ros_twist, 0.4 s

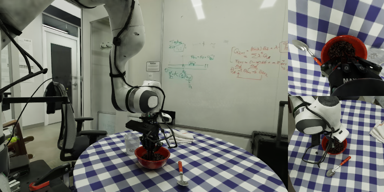R 539 16 36, 0 0 -100, 5 100 0, 7. Camera 19 -385 374, 76 65 -9, 65 -76 2

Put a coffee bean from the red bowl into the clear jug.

twist: {linear: {x: 0.019, y: 0.090, z: 0.147}, angular: {x: 0.00, y: -0.01, z: 0.00}}
gripper: {position: 0.000}
